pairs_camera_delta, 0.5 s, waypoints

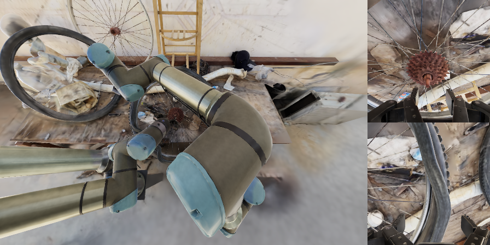R -292 -216 643, -8 0 100, -90 -44 -7, 87. L -75 -30 599, 20 -36 91, -90 -44 2, 47. Camera 748, 0 -42 -91

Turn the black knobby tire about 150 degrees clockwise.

R: position x=-32 y=+11 z=+19 rotation rx=-0.7 ry=-1.1 rz=+3.7 | L: position x=+6 y=-5 z=+13 rotation rx=+2.5 ry=+0.5 rz=+3.1 grip=+1
